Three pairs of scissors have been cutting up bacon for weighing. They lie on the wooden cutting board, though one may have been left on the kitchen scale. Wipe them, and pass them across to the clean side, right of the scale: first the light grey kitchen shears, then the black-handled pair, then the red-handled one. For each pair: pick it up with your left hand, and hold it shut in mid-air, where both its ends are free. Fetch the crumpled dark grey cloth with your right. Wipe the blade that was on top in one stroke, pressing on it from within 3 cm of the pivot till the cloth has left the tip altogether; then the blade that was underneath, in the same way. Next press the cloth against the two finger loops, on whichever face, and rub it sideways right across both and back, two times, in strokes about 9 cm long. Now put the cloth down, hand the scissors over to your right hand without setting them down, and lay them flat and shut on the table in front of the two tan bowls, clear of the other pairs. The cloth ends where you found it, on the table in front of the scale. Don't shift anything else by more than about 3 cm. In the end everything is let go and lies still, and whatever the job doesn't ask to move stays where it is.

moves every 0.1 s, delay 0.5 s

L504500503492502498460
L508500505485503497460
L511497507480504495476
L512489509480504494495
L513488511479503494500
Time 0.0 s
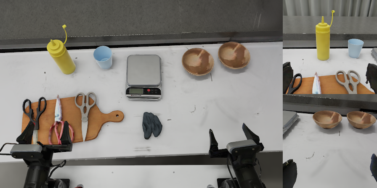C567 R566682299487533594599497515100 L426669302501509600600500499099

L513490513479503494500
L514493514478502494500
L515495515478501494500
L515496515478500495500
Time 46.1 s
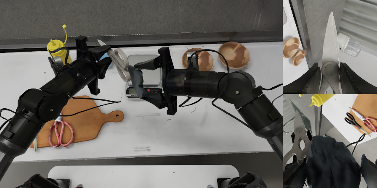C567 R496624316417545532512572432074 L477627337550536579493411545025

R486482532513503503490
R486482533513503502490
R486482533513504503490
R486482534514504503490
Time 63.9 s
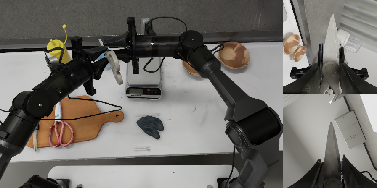C567 R473628343400506507502589454023 L475627337554535576493411546025

hold
R500499500 L500500500500501500535
L500501500500501500535
L500501500500501500528
L501502499499501501508
R512508501502500496490 L496510495498502505500
R524517502505501493490 L490517490496504509500
R531521502506501491490 L487521487496505512500
R536521502509502489490 L489528489496506514500
R538521501510502488490 L491533493495507515500
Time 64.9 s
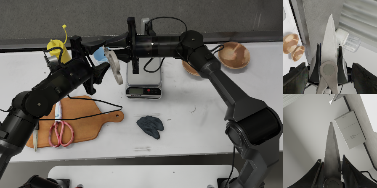C567 R473628343400506507502589454023 L475626337555534576492411545058

R538522500510502488490 L492536496495507516500
R539523500510502488490 L491538497494507516500
R539524501510502487490 L490541498493507516500
R540524502509503487490 L490543499493508516500
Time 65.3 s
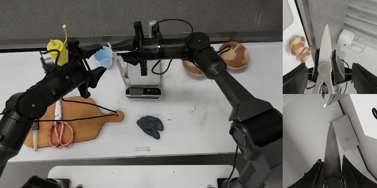C567 R480634344401513508508590457023 L472629334554540574500412547058

R527517502506502491490 L494534499494506512500
R528518502506502491490 L492533499493506511500
R532520502506502489490 L490535498493506512500
R538524502507503487490 L487541498492508514500
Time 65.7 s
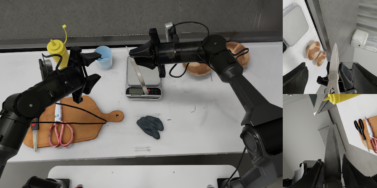C567 R492641343404525512520592466023 L468637333552550570517414549058

R528519502505503491490 L491534497493506511500
R529520502505503491490 L489533496493507511500
R533522503505503489490 L486535496492507512500
R540526505506504487490 L483540495491509514500
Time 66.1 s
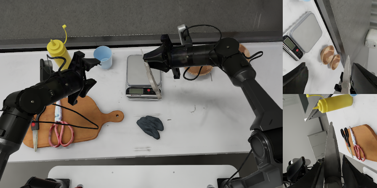C567 R502646343408534516530592474023 L465644333549558565530419550058

R530521505504503490490 L488533495492507510500
R531522504504503489490 L486533493492507510500
R535523504505504488490 L482534492492508511500
R542527504506505486490 L478538491491509513500
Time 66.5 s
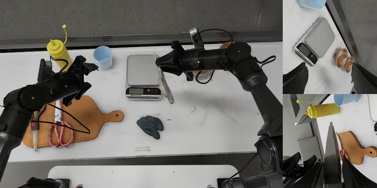C567 R510650342411541520538590479023 L461651333545565561541424550058

R532522505504504489490 L485532491491507510500
R533523504504504489490 L483531490491508510500
R537525503504504488490 L478532489490508511500
R544528503504505486490 L473536488490510513500
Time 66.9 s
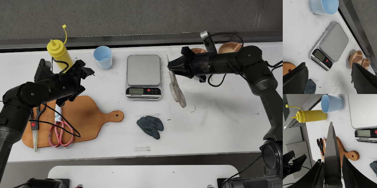C567 R522655341417550525548586485023 L455659333540573556554432550058

R534524504503504489490 L481530488491508509500
R534524503503504488490 L479529486491508509500
R538525502503504486490 L475530484490508510500
R545528501503504484490 L469533483489510512500
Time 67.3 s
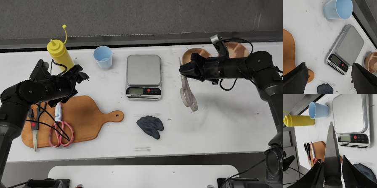C567 R532660341424557530557581490023 L448665333534579551565441548058

R536524502502504488490 L478528484490508509500
R537525501502503488490 L476526482490508508500
R540526499502503486490 L471525480489508509500
R547529498502504483490 L465527478488510511500
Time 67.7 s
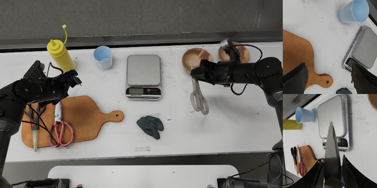C567 R541665340431564535566575493023 L440671332527584547575451545058

R537525499501503487490 L476524481489508508500
R538525499501503487490 L476522479489508508500
R542527497501503485490 L471522477489508509500
R548529496501503482490 L465523474488510510500
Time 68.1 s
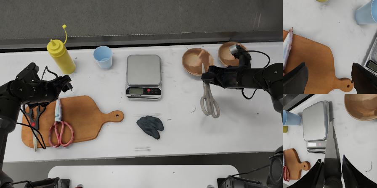C567 R552669339440569539574567495023 L430676330520588543583462541058

R538525497500502486490 L475520477489508507500
R539525497500502486490 L476519475488508507500
R543527496500502484490 L473518473487509508500
R549530494500502482490 L467518471487510509500
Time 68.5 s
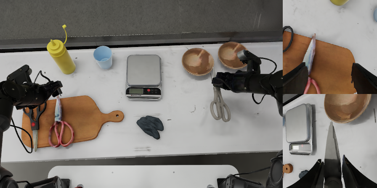C567 R561674337449575543581558496023 L419679328511591539589473536058

R541525496500502485490 L476516475488508506500
R540527495500501484490 L483514477489507504500
R543530494499500483490 L487513478489505503500
R549533492499500481490 L487512478489505503500
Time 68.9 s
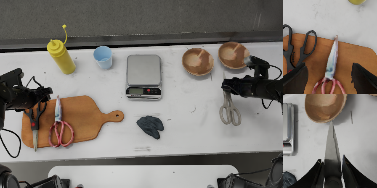C567 R571679335459579545588548497023 L408681325503594535594485530058

R540528494498500484490 L492512481490504501500
R537533494498500485490 L497511484491503499500
R538539494497500484490 L501511486492502498500
R541543493497500483490 L503510487492502498500
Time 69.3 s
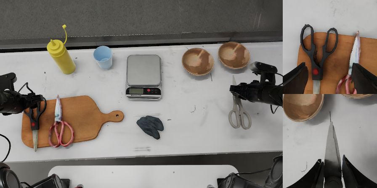C567 R581684333470583548593536497023 L399683321496595531597496524058

R534535495497500486490 L504510488492502498500
R527532495497500489490 L504510488492501498500
R522532495496501491490 L503508490494501498500
R520532494496501492490 L503506493496501499500
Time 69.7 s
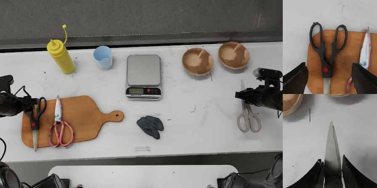C567 R590690332481585549597523499023 L395683319493596529598500521058

R518529494496501492490 L502504496
R516525494496500493490 L502503497
R514523493495500494490 L502502498
R513522493495500495490 L501501498
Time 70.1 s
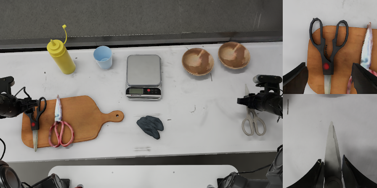C567 R597699331489586549599513500023 L395684317494597525598501520059

R512522492495500495490 L501501499
R511522492495499495490
R511522491495499495490
R511519492495499495490
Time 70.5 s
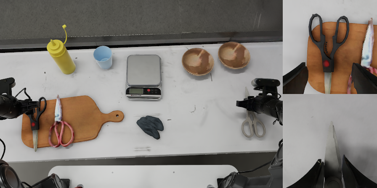C567 R599704331492587549600510499023 L396685316495597523598501520059

R510516492495499495490
R509514492495499496490
R509513492495499496490
R508514492495499496490
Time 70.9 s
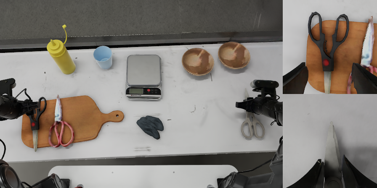C567 R599707330493587549600509498023 L396686315495597522598500520059

R508514492495499496490
R507511493496499497490
R505506496498500498490
R503503498
